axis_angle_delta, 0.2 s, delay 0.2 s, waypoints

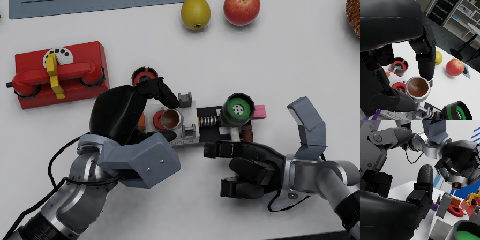R 218 -43 144, -13 73 68, 55 62 -56, 44, tips 3 56 129, 1 109 124, -41 42 60. L 288 24 132, 7 -71 -70, -92 22 -32, 33, tips 5 -63 120, 1 -111 126, -40 -49 61. Camera 54 30 776, 34 -3 -94, -8 -100 0

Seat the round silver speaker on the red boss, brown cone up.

right position: 0.1 -1.4 1.0; rotation: -0.65 -0.74 0.17 12.2; gripper: 5.0; thumb: 0.0 0.1 0.0; index: 0.0 -0.1 0.0; middle: 0.0 0.0 0.0
left position: 1.9 1.0 -1.5; rotation: 0.77 0.45 0.46 12.7; gripper: 1.8; thumb: 0.0 0.0 0.0; middle: 0.0 0.0 0.0
